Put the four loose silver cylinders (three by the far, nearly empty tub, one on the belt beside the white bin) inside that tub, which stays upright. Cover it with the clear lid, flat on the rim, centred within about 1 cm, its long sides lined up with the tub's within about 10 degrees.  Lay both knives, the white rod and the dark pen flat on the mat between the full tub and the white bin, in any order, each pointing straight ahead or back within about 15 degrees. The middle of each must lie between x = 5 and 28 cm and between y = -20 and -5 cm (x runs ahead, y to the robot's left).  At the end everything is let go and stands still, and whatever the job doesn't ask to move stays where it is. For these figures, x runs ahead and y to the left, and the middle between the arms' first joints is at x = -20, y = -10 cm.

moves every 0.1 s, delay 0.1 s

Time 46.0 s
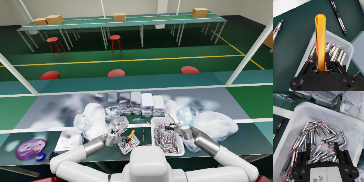C547 R565748371475575561593501536050e637691275 L476775354545581537585474454019e386692287

L541501505500493499490
L527502502499497499490
L527502502499496500490
L530501508500491501490
L540500506501492501490
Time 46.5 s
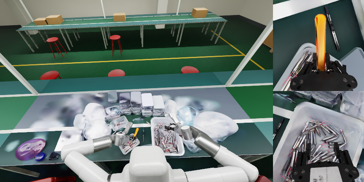C547 R565748371475575561593501536050e637691275 L490775358539581543590474466019e394694302

L528501503500496500490
L528503503500495500490
L530505508500491502490
L540505505500491502490
L526504503500495501490e527517518
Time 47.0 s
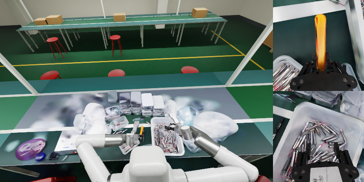C547 R565748371475575561593501536050e637691275 L505775362530582549595477479019e408698318

L524512502500495501490e528522514
L524521505500490502490
L525518501500493501490
L516521500499497501490
L509526501
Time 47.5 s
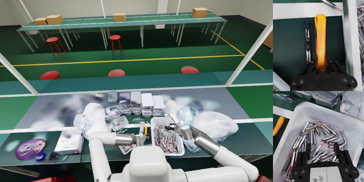C547 R565748371475575561593501536050e637691275 L516782365522582553597479491019e424706326

L505525499
L502520498
L501511499500500500514
L501506498500500500510
L501502499500500500508
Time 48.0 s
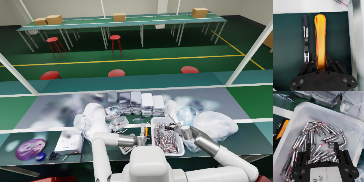C547 R565748371475575561593501536050e637691275 L517790365521583552598480491019e427711327

L501502499
L501502499
L501502499
L500490499
L500479499
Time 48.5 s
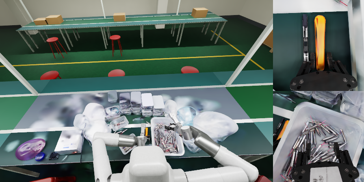C547 R565748371475575561593501536050e637691275 L517790365521583552598480492028e427710327

L501464501
L500459502
L501472503
L501489503
hold
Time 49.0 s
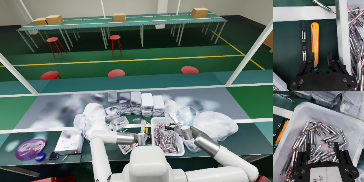C547 R565748371475575561593501536050e637691275 L518777365522582552598480491028e425704328

hold
L495499510501502500500
L492498520501504501500
L487499529503509502500
L488500530505515503500
L485502530506516503500
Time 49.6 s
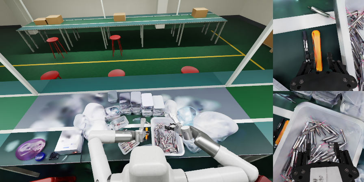C547 R565748371475575561593501536050e637691275 L516776372527581551596481479028e422702326

L486502530506516503500e484493493
L485502530506516503500
L486502530506516502500
L485502530506517501500
L484502530506517501500
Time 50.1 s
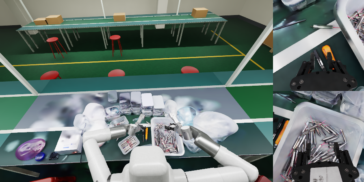C547 R565748371475575561593501536050e637691275 L511777384539578550586488450028e416698323

L484503531506516501500
L485503531506516501500
L485503531505516500500
L487502531505516499500
L491501521504509500500
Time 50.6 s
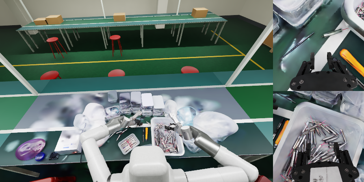C547 R565748371475575561593501536050e637691275 L505778397555573541565494424028e415696323

L492502517504508500500
L496501516503511498500
L492503519503509499500
L495503512502505500500
L498504509501504500500
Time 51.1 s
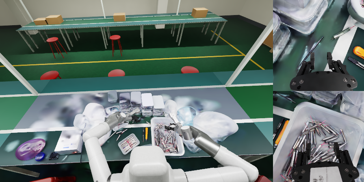C547 R565748371475575561593501536050e637691275 L501779407564569535549499413028e419697325

L499504508501504499500
L498504509
L498504507501502500500
L499503506501503500500
L499503506501503500500
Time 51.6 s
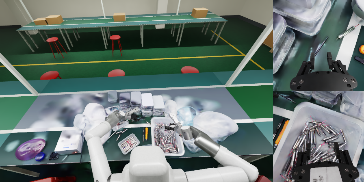C547 R565748371475575561593501536050e637691275 L500780411566568532544500410028e423699327

L499503506
L500503505500502500500
L500502502
hold
hold
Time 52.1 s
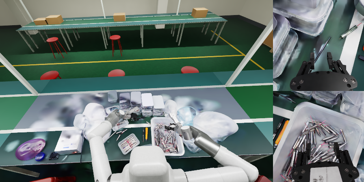C547 R565748371475575561593501536050e637691275 L499781413567567530541500409028e426701328

hold
L506510501
L512518502
L515523501
L513522503
L510517503
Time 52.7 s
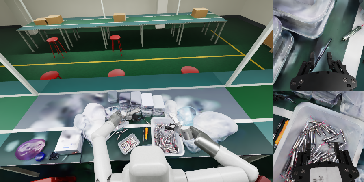C547 R565748371475575561593501536050e637691275 L503787414567567530541501409028e430704330

L508512502
L503506495500502501500
L499502487500504501500
L496501483498509504500
L495501483498512507500
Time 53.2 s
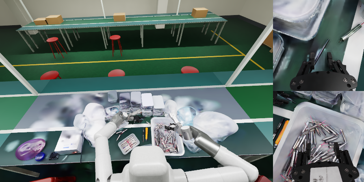C547 R565748371475575561593501536050e637691275 L506791411568568527536501407028e435707330

L498501492498513509495
L501501499498514509495
L501504503500509506482
L501506504501502502484
L499505500500500501482
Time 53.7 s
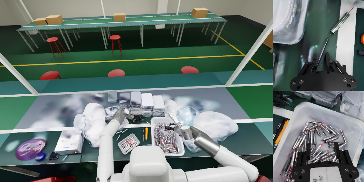C547 R565748371475575561593501536050e637691275 L505792409563577512517501402014e443707332

L500503499499500500491
L499503498499500500494
L499503498499500500494
L500503498500500501494
L495492498
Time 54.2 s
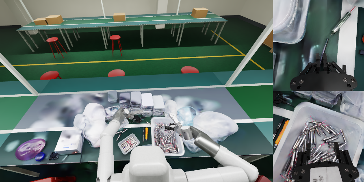C547 R565748371475575561593501536050e637691275 L505792409563576512517501402006e443707332

L491481499
L491464501
L495452503
L499466503
L500485503
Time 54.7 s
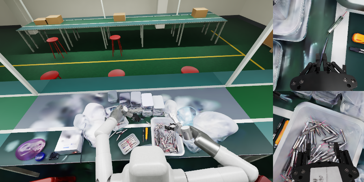C547 R565748371475575561593501536050e637691275 L503780408562577511517501402006e437698332

hold
hold
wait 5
L499497495499494501495
L498494490497488502495
L498495485497485502495
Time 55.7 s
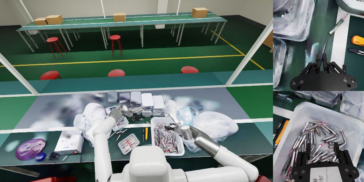C547 R565748371475575561593501536050e637691275 L502778408561578515524500403006e433694331

L499499485497483502495
L499502483496482501495
L499502484496482501495
L499503484497482500495
L501503484497482500495
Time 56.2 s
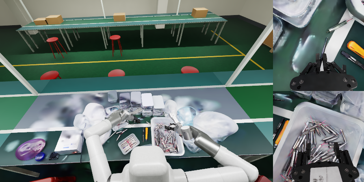C547 R565748371475575561593501536050e637691275 L501778402552581527552496415006e423690327

L501504483497481500495
L501504484497481499495
L501505483498482499495
L501505484498482499495
L503504483499482498495
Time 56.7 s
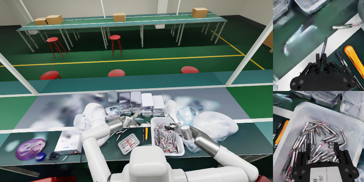C547 R565748371475575561593501536050e637691275 L500780395538582542581492441006e416694324

L503503484500481498495
L504504483499481498495
L505504484500481499495
L506503484501482499495
L508504482501482499495
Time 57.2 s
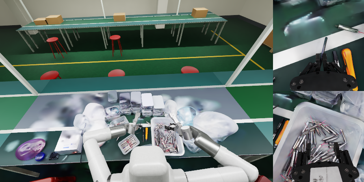C547 R565748371475575561593501536050e637691275 L500781389522581554596491474006e417700324

L506504484501481499495
L508505483501482499495
L507507484502482499495
L507508485502482500495
L507515485501487500495
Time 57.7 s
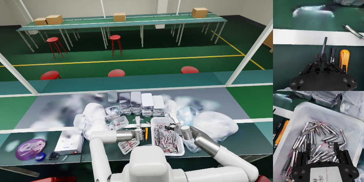C547 R565748371475575561593501536050e637691275 L501783382502579561599491509006e425706327

L508521487501493500495
L503523491500497500495e515501504
L501520495e511496504
L499508501501500501514
L500503500500500501509
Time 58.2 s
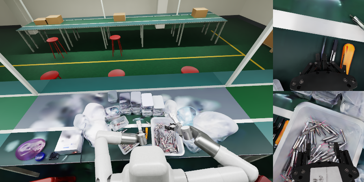C547 R565748371475575561593501536050e637691275 L504791378497578562598490519006e432709329

L501500500500500500506
hold
hold
hold
L500489501
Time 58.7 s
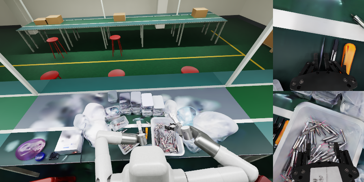C547 R565748371475575561593501536050e637691275 L504791378496578562598490519014e433709329

L500478501
L501465501500500500515
L500460501500500500515
L501473502501500500511e498479502
L501490501e501488502
